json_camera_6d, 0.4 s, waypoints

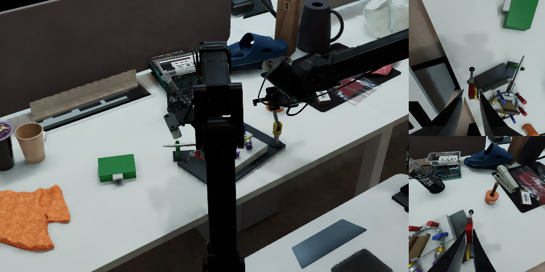R 189 -99 1427, -23 4 97, 95 -18 24, 10. L -5 32 1261, -17 82 55, -30 -58 76, 27. Camera 918, 0 -80 -60
{"right": {"position": [0.189, -0.099, 1.427], "rotation": [-0.186, -0.982, -0.007, 0.954, -0.183, 0.237], "gripper": 0.010}, "left": {"position": [-0.005, 0.032, 1.261], "rotation": [-0.937, 0.036, -0.348, -0.304, -0.576, 0.759], "gripper": 0.027}}

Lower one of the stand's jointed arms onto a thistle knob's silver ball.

{"right": {"position": [0.171, -0.092, 1.425], "rotation": [-0.469, -0.882, -0.050, 0.732, -0.420, 0.537], "gripper": 0.005}, "left": {"position": [-0.005, 0.032, 1.261], "rotation": [-0.936, 0.040, -0.349, -0.309, -0.571, 0.761], "gripper": 0.028}}
